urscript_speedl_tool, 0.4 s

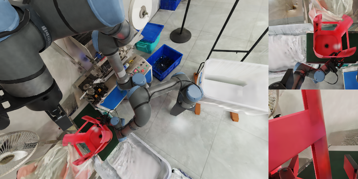R -623 1006 88, -100 -2 6, 5 29 96, 65. L -318 298 37, -37 87 -32, -75 -7 66, 87. Camera 1658, -18 91 38, 98 19 0

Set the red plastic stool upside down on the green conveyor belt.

speedl(in_tool([-0.012, -0.014, -0.103, 0.00, 0.00, 0.00]), a=5) # right
rq_move(66) # right
speedl(in_tool([0.000, 0.000, 0.000, 0.00, 0.00, 0.00]), a=5) # left
rq_move(1) # left
